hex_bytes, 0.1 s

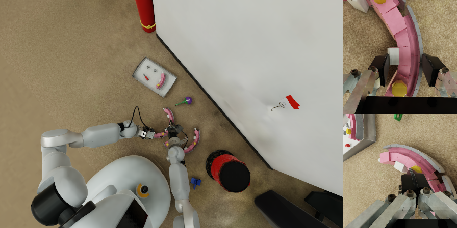R -3 1212 27, -13 69 71, 60 63 -50, 0. L -138 1243 -76, 38 91 -17, -34 -3 -94, 47. Camera 1267, 0 100 6, 100 0 0

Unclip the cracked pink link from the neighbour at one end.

800800800800800800FEB800800800800800800C65
